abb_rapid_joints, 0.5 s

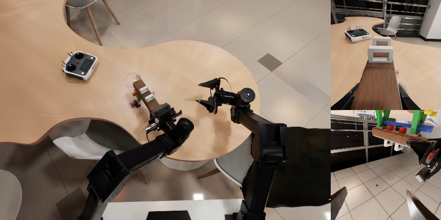R joints -3 129 81 65 -78 -166, 504 -157 186, 23 97 6, -97 23 -1, 83. L joints -51 122 83 7 -76 -34, 446 42 145, 86 48 -17, 49 -87 2, 52. Camera 48 6 877, 48 -1 -88, -3 -100 -1
T_ROB_R: MoveAbsJ [-2.5,129.0,81.4,65.4,-78.3,-165.6], vmax, fine, tool0;
T_ROB_R: g_MoveTo 82.7;
T_ROB_L: MoveAbsJ [-51.2,122.1,82.9,7.1,-76.4,-34.0], vmax, fine, tool0;
T_ROB_L: g_MoveTo 52.0;

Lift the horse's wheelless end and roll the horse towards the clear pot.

T_ROB_R: g_MoveTo 83.7;
T_ROB_L: MoveAbsJ [-51.7,122.7,80.1,14.3,-75.8,-29.4], vmax, fine, tool0;
T_ROB_L: g_MoveTo 47.8;
